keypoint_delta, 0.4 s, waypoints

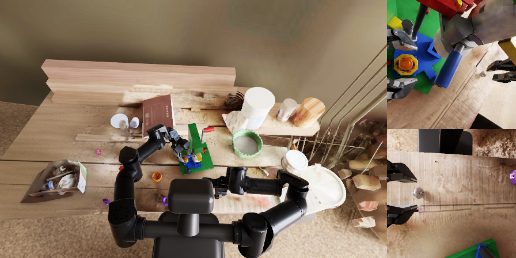R 148 1223 368, -26 97 -1, 3 1 100, 41. L -28 1202 588, 42 81 -40, -71 2 -71, 52. Camera 1276, 2 83 56, 100 -2 0

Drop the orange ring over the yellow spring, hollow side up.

R500500500500500496500500505 L472473510482499475526497522
